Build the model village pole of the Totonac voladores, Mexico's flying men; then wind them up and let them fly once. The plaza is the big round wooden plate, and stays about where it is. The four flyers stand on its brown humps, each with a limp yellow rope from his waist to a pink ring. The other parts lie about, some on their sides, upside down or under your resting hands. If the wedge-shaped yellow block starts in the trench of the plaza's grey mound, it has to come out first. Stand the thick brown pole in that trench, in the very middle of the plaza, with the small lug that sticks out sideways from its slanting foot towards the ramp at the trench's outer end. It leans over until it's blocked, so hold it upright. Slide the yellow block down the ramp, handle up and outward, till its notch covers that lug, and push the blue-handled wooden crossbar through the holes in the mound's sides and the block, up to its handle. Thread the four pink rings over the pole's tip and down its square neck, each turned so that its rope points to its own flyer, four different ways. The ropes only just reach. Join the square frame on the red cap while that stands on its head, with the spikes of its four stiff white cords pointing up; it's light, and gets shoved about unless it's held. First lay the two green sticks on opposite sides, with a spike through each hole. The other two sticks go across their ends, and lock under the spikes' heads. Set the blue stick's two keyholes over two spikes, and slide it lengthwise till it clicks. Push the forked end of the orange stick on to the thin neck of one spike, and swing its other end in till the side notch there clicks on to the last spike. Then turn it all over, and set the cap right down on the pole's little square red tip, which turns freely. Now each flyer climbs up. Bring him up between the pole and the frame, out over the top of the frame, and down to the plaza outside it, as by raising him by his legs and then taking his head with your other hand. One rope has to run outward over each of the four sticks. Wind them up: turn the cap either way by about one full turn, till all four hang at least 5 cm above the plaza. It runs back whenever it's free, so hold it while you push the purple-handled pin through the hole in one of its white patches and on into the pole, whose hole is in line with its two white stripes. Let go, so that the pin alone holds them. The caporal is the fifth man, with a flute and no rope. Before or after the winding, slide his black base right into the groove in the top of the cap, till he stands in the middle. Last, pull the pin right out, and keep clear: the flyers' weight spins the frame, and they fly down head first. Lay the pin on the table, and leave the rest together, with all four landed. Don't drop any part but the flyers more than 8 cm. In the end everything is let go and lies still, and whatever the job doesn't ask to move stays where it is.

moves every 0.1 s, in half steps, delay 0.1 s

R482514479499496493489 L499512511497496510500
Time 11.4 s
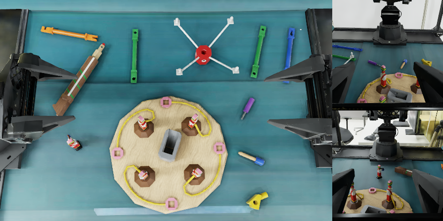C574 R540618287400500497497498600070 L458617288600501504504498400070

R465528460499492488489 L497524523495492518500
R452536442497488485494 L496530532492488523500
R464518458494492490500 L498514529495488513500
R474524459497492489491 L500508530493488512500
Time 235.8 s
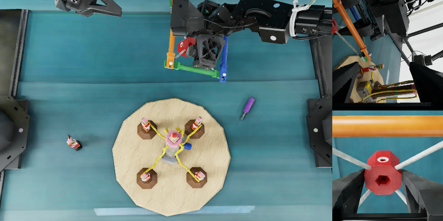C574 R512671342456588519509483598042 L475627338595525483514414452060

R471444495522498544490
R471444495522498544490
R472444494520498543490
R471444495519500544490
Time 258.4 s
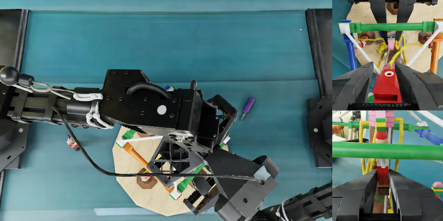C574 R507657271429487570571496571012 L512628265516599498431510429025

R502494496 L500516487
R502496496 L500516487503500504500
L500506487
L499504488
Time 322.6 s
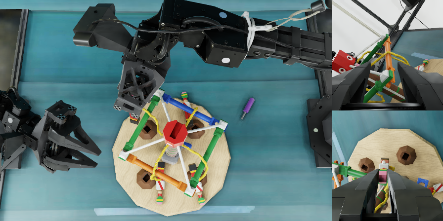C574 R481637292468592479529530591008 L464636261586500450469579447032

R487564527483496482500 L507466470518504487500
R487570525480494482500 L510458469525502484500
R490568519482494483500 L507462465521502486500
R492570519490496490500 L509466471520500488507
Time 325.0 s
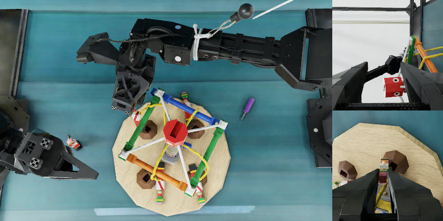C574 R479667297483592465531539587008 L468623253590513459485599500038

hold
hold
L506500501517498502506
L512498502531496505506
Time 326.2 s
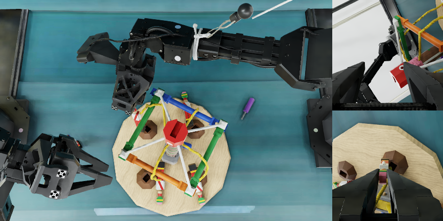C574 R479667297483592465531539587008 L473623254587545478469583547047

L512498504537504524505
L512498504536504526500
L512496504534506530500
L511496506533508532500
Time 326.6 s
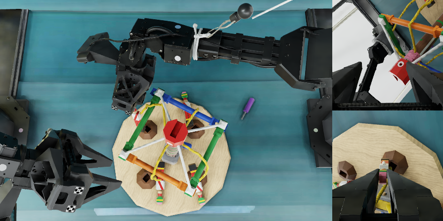C574 R479667297483592465531539587008 L476623254578562488459564565052

L510494507529512531500
L510496507528514533500
L510496510525514534505
L510496515522514535505
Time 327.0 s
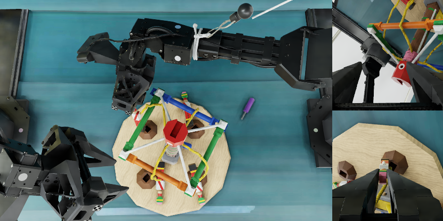C574 R479667297483592465531539587008 L478622254563578495455542579054

L509494516519516536505
L509494516518518535500
L509492516515520535500
L508492515512522536500
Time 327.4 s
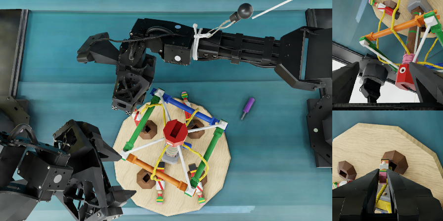C574 R479667297483592465531539587008 L480622254544590499458522588059

L508492515509524534500
L506492515506526535500
L506490515502528533500
L503490515502528533500
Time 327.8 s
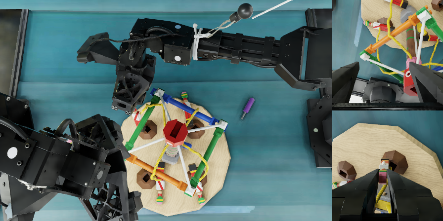C574 R479667297483592465531539587008 L482622255523597498470509595059

L500490513500518521500
L496490512500508509500
L494490511
L493490512
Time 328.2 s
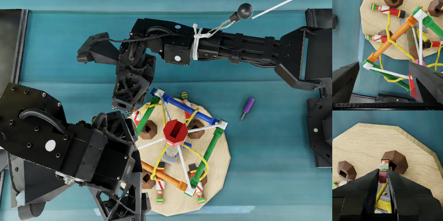C574 R479667297483592465531539587008 L483621255511599497478505597059

L495492513
L493492512
L494492511
L495494509
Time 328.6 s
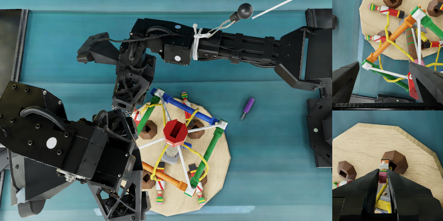C574 R479667297483592465531539587008 L483621256511599497479505598059

L495492504
L496494503
hold
hold
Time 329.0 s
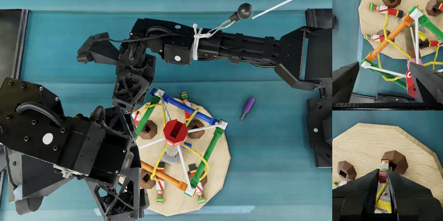C574 R479667297483592465531539587008 L483620256511599497479505598059

hold
hold
R500500500500500500526 L521498520
R499500502500500500526 L543496542502500496500
R500500500500500500516 L562496558500498496500
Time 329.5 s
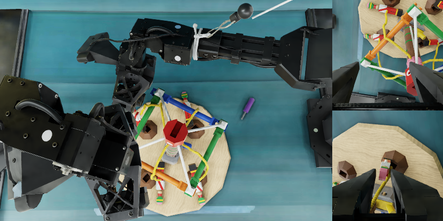C574 R479667297483592465531539587024 L484619258512599497480505598059

L546502541
L547502539499498497500
L554500538
L564502550500500496500
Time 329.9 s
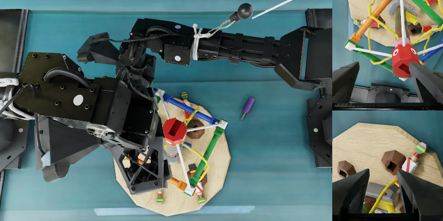C574 R479667297484592465531539587033 L492618266514599497479506598059

R499476518 L550516546499498502500
R502450535501500503500 L534530530501498507500
R499440543 L521534511500500509500
R517446548505500507495 L512522502499500506500
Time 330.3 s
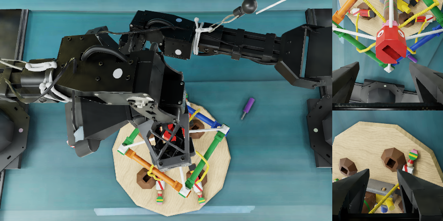C574 R479663300484592464530539587033 L499620274513599498479505598059

R533448548509498512495 L509512500
R545442547510496515500 L507506499
R532452533508498511500 L506506501
R536456535508498511495 L506504501
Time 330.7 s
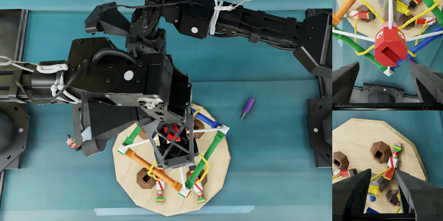C574 R484655308479592468527537589029 L500622274511599497479505598059

R541456538508498511495 L505504498
R547448544509498514500 L504504500
R536460535508500511500
R537462536508500511495
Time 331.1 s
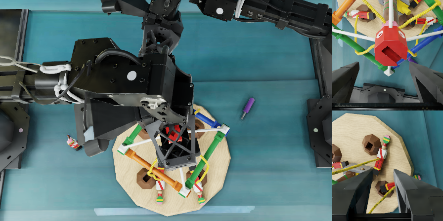C574 R491648315473592471523535591024 L501622274511599497479505598059

R544460537508496511495
R550452543509496512500
R536462533506500510500
R543468517506500510494
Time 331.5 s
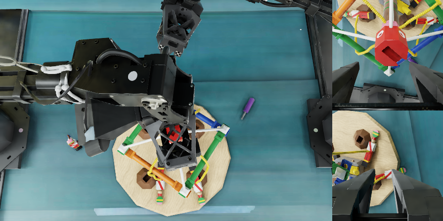C574 R498641322468591475519532593020 L501622274511599497479505598059

R555468500507496513494
R567462493510496515500
R547474498506500510500
R546484486504500509500
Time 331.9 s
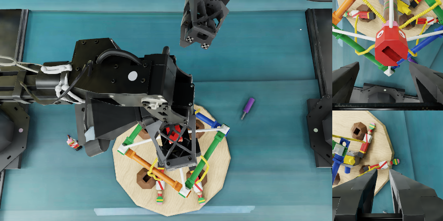C574 R508634323461590479515528595014 L501622274511599497479505598059

R553492470504498509500
R563488459508496511500
R544492469505498507500
R542496468505498507494
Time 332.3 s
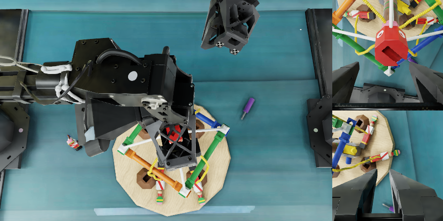C574 R518630319455588483513525596014 L501622274511599497479505598059

R550496461504496509494
R561492454506494510500
R541496466503496506500
R539502462503496506500
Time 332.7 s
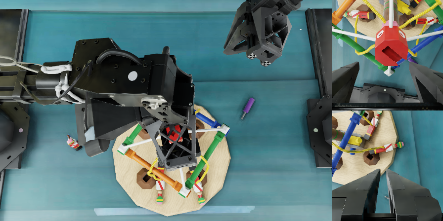C574 R528627314450585486510522597007 L501622274511599497479505598059

R545506454505496507500
R555500448508496511500
R536506463504496505500
R515522456504496505493
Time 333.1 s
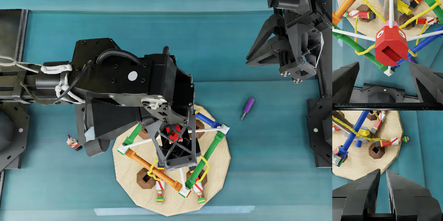C574 R537624306443582489506517598007 L501622274511599497479505598059

R501540439505496507493
R497544421506494510500
R496534445504496505500
R485540451505498503500
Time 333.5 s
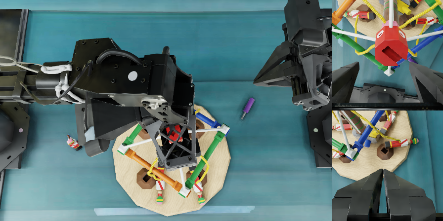C574 R539627296438578491503513599000 L501622274511599497479505598059

R478550447504500505500
R472556430506494506500
R478546447505494503500
R478548449507496504500
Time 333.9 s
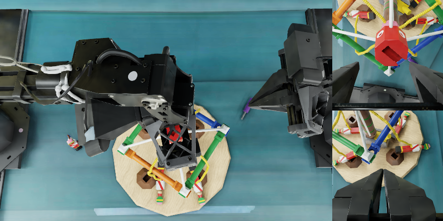C574 R537632287433574493501510599000 L501622274511599497479505598059

R476554444509498505500
R472560426511494506500
R478548445510492503500
R474552452511492501500
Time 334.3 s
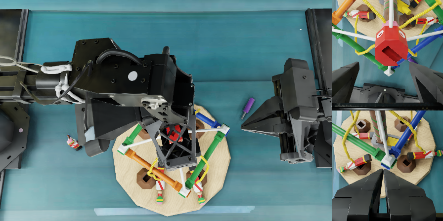C574 R534637277429570495501508600000 L501622274511599497479505598059

R465562456508496502500
R470558454509494500500
R464556469508492498500
R457560488506494497500
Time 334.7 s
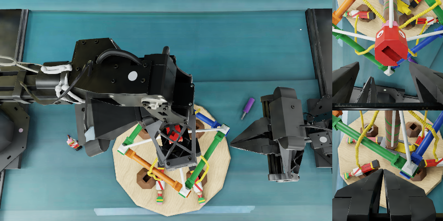C574 R530643271426567496499504600000 L501622274511599497479505598059

R468550521505488496500
R483536543503482495500
R492526541500490496500
R492522539494494494500
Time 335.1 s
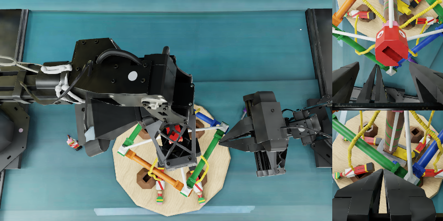C574 R525648274427568492488499599000 L501622274511599497479505598059

R492518523495492497500
R490516540495490497500
R481518551496486495500
R475520559492484493500
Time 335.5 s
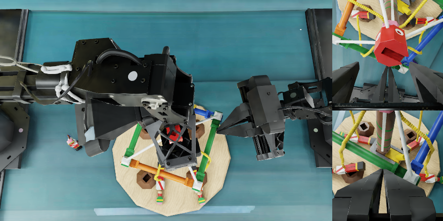C574 R524648280427567485478498597000 L501622274511599497479505598059

R464516558490484493500
R455512553491482495500
R447512547493478496500
R443512542494478494500
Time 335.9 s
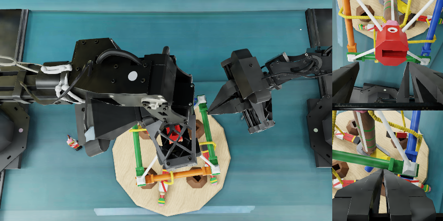C574 R519649290431568475465499594000 L501622274511599497479505598059

R460512524494486494500
R462512516496486495500
R459514512496484495500
R457514513496484495500
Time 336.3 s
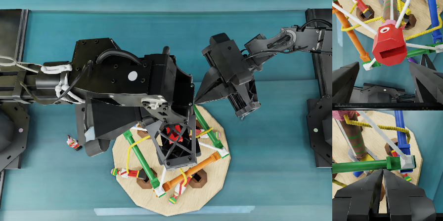C574 R513649295434568467455499589000 L501622274511599497479505598059

R470516509496490495500
R475516505496492495500
R473514504495494497500
R473512504496494498500
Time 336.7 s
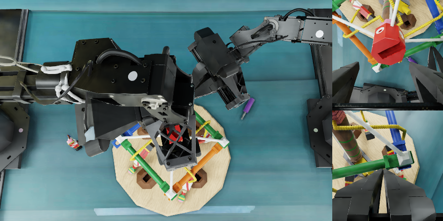C574 R508649297437568462449500586000 L501622274511599497479505598059

R476514503497494496500
R476512503497494496500
R476512503497492496500
R478514502497492496500
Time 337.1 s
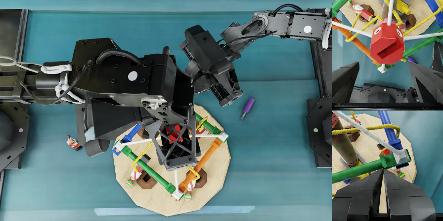C574 R505649298439568460445500584000 L501622274511599497479505598059

R484514500497496496500
R489514499
R493514501
R494516499
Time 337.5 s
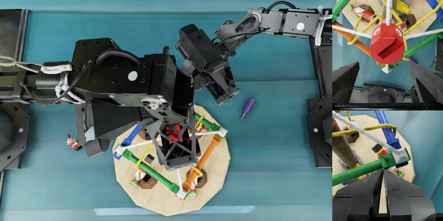C574 R503649298440568459443500582000 L501622274511599497479505598059

R494514499
R494510499
R496506498
hold
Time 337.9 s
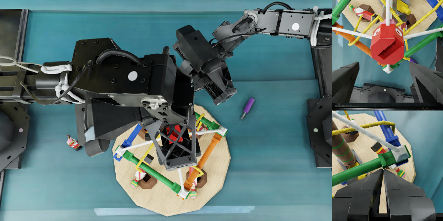C574 R503650298440569458443501582000 L501622274511599497479505598059

hold
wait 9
L499512502502500505500
L498524504502500513500
L499520502501500510500
